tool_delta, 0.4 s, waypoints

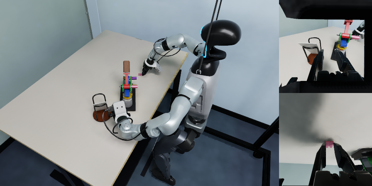R 31 828 967, -39 92 3, -7 0 -100, 20. L -106 700 580, -33 16 93, 94 -1 34, 32. Camera 843, 0 73 69, 100 -1 0

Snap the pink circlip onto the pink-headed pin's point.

R438530371489495526480 L500500500500500500502
